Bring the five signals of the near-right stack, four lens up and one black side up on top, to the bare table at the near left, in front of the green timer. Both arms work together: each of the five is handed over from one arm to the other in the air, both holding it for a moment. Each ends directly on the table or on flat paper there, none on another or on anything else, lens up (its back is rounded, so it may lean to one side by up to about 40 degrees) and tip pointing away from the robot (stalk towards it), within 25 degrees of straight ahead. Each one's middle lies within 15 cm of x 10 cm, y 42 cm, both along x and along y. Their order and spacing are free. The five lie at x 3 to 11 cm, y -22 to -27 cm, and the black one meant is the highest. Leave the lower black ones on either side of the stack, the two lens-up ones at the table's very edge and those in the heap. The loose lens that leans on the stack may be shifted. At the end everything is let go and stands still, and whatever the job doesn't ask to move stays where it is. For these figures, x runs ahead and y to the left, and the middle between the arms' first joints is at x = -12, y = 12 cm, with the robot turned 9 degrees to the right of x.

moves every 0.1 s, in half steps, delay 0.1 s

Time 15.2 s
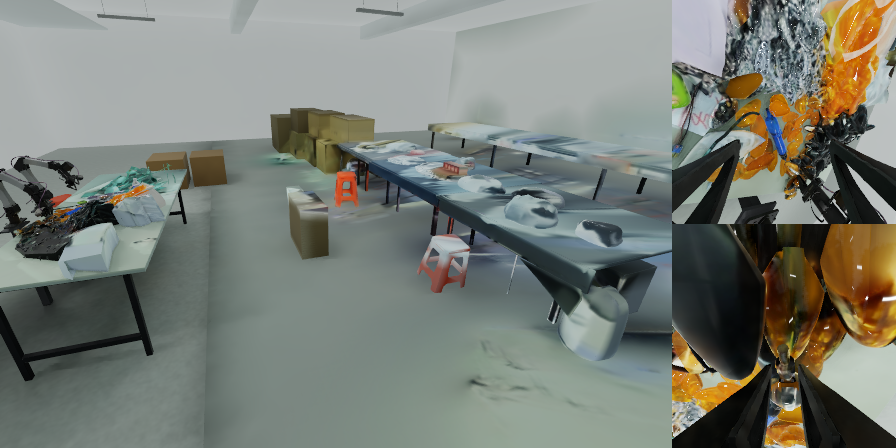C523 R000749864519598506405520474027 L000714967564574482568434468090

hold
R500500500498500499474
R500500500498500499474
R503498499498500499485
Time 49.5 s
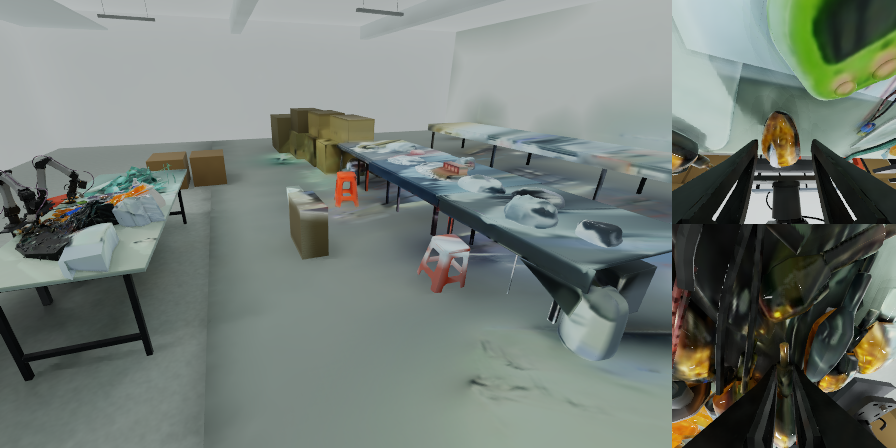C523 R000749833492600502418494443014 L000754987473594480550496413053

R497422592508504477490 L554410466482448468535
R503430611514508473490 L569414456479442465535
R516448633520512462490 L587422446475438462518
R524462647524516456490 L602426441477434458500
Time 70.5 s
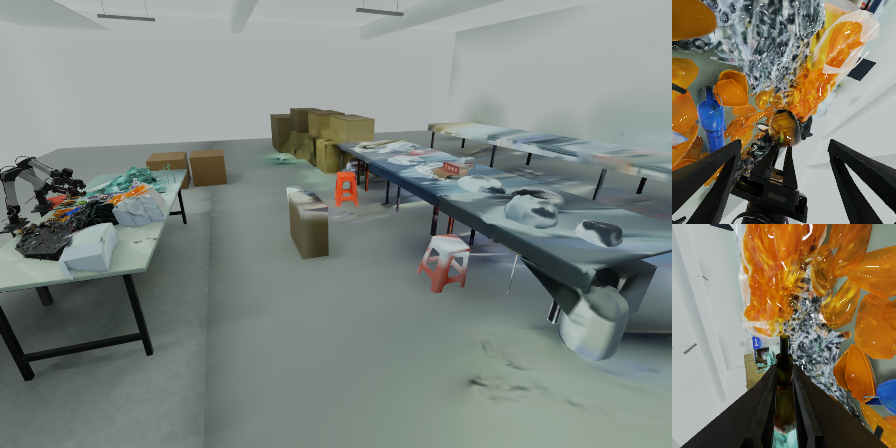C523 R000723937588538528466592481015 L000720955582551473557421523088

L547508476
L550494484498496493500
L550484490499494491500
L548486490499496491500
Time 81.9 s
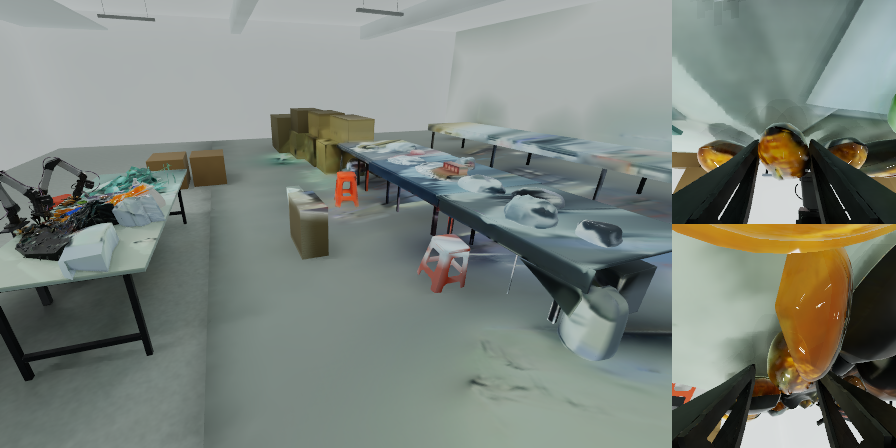C523 R000758854526590465596477512060 L000758999460589479545500411049

R506502494 L488506492
R506502494 L488506492
R506502494 L490506492
R506500494 L490506492
R508500494 L490506492
R508500496 L490506492
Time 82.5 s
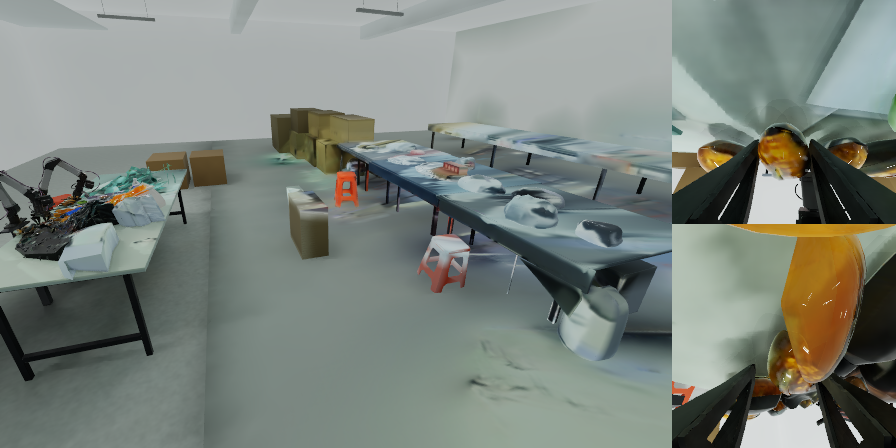C523 R000758853526590464597477513060 L000758999460589479545500411049

R507500498 L490506492
R508498501 L490506492
R508498501 L490506492
R508498501 L490506492
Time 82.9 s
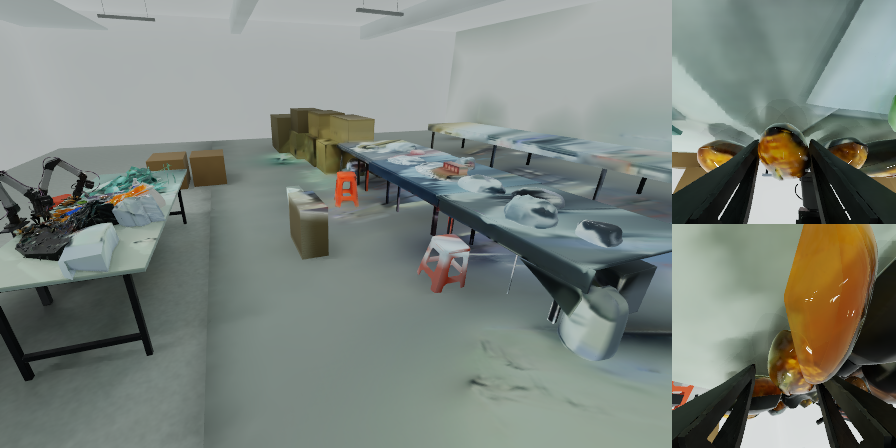C523 R000758853526589463597478513060 L000758999460589479545500411049

R508498501501500496460 L490506492496500505514
R508498501501500496460 L490506492496500505511
R499500502500500500460 L490506492496500505510
R494500500499500502460
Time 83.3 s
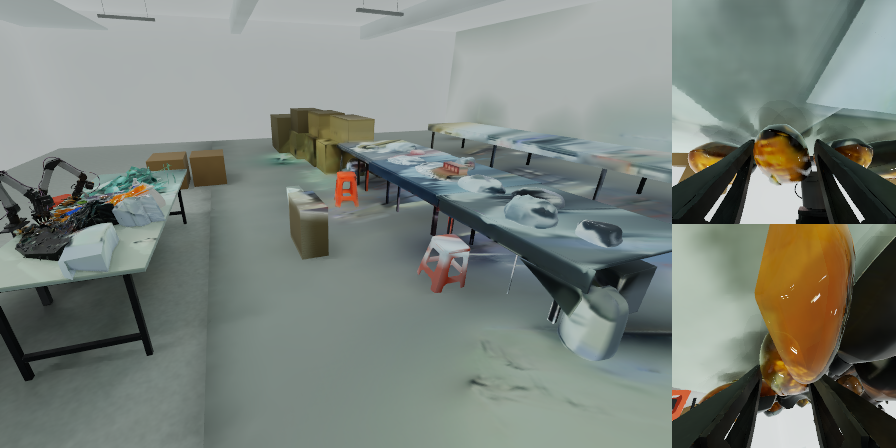C523 R000758853528589463596475513046 L000759999458588478545499411060

R494500500499500502460 L503496503
R494500500 L503496503
R494500504 L505490504
R494500506 L505486504
R493498514 L509472505503500497500
R494496523 L513460507506500494500
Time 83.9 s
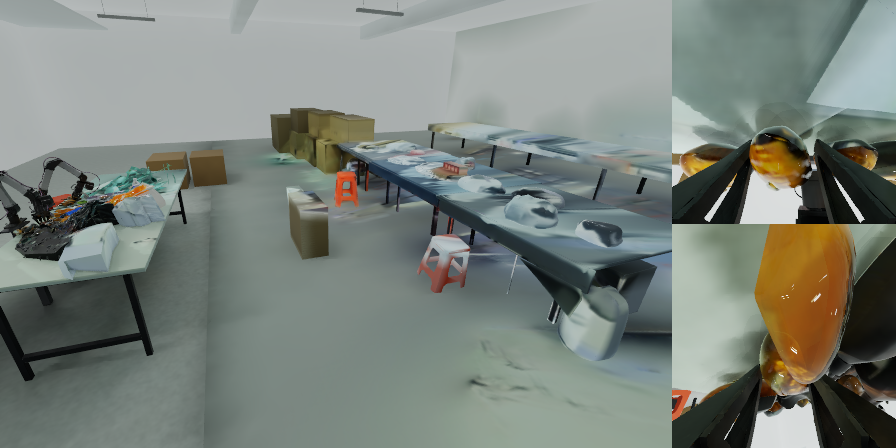C523 R000758853528588463596475513046 L000760999457587477545499411060

R494492536 L519438507512502485500
R493488544 L524418504518502479500
R494472547506504502490 L531406490527504467500
R497456545506506500490 L535408474531504460500
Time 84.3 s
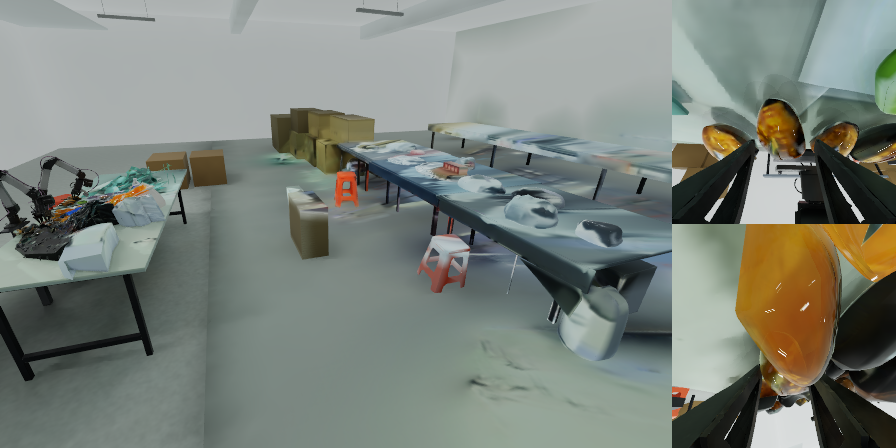C523 R000758857529588462596475515046 L000752999462591482544501410060

R495442549508512503490 L538422448536504453500
R494432557511516504490 L541436432540504448500
R491426578518526509490 L551454416542502441500
R487426591522536514490 L563460408544500437500
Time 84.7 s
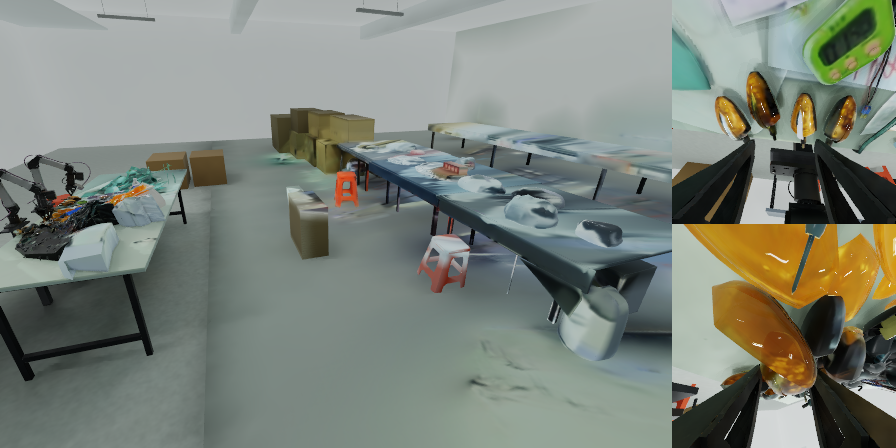C523 R000749866529589464596474511046 L000740993482598502537509408060

R486436618532550518490 L568464403543496433500
R484444634538560520490 L573464407546492431500
R475452642539568527490 L575462410544488429500
R473454647541572529490 L576458412545484427500
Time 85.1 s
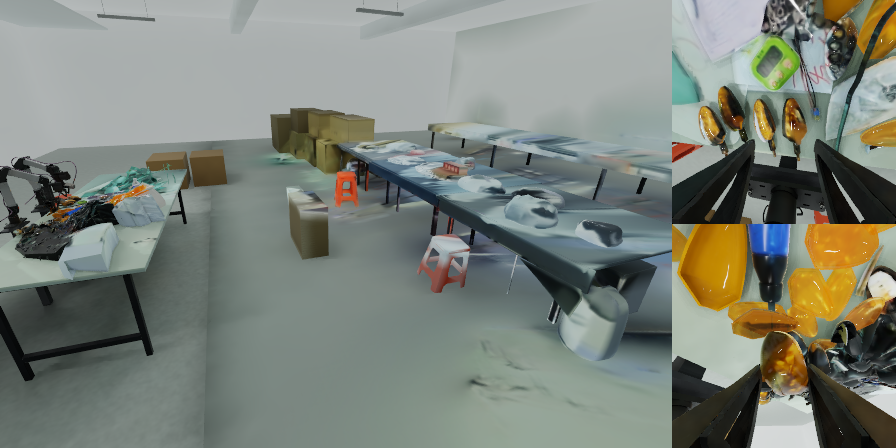C523 R000738886520595474597477489046 L000735973511597521529517406060

R471454653542574530490 L578454413543480422500
R470452655544574531490 L576448412542480417500
R470450657544574531490 L574448416540480419500
R473450658544574533490 L574442416537482415500
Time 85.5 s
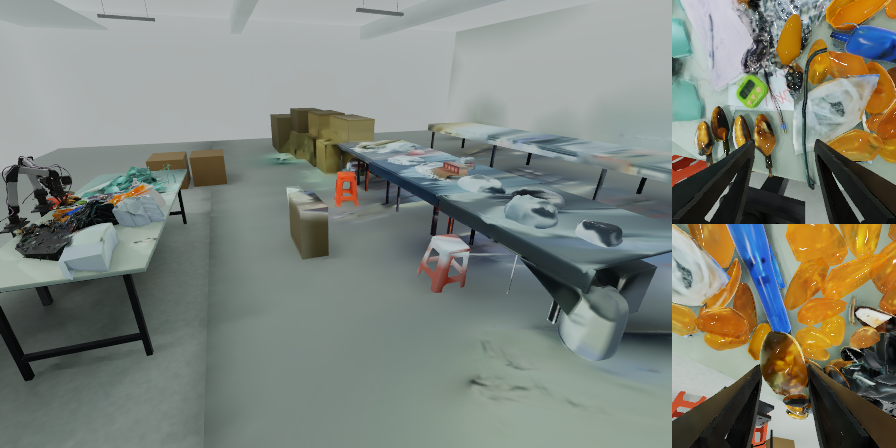C523 R000732910506599491589491455046 L000733954537584540529531409060

R475450659544572533490 L576434423529484419500
R476450657542570532490 L568432429523488423500
R475456635538562531490 L553438453516490438500
R476458621533556527490 L539446469511492451500
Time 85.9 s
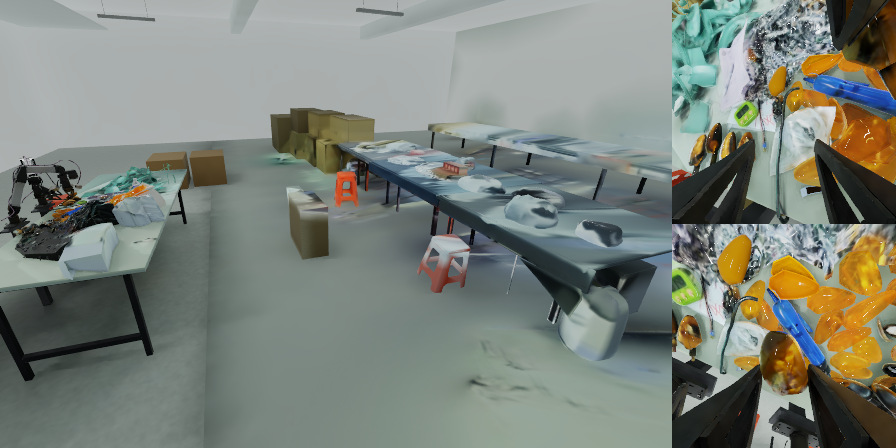C523 R000725935498599513570511429046 L000729940557562554540536416060

R477468589525544524490 L526456486505494463500
R481474572520532520490 L519464494503496473500
R482482545515520516490 L516472497501498479500
R485486531511512512490 L514474496502498484500
